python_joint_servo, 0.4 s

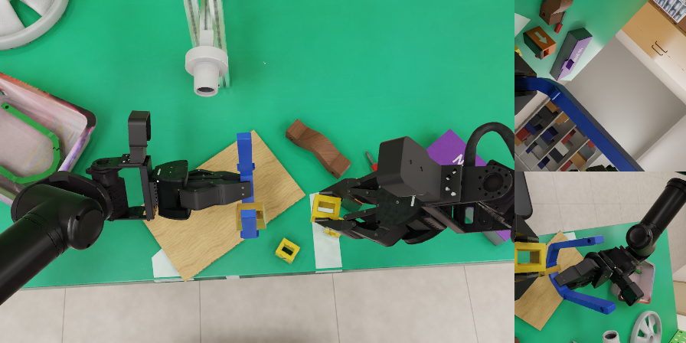R joints -43 -62 32 -134 -61 62 35, 382 -98 313, 15 74 -65, 98 -22 -1, 30. L joints -54 38 -89 -68 95 9 -58, 467 16 160, 1 -100 0, -71 -1 70, 12. Camera 207 4 978, 33 -1 -94, -4 -100 0
right.servo_j([-0.750, -1.079, 0.565, -2.338, -1.073, 1.083, 0.607])
right.gripper.move(0.030)
left.servo_j([-0.949, 0.655, -1.553, -1.194, 1.660, 0.161, -1.011])
left.gripper.move(0.012)

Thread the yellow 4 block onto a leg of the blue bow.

right.servo_j([-1.006, -0.867, 0.714, -2.250, -0.969, 1.153, 0.793])
right.gripper.move(0.016)
left.gripper.move(0.000)
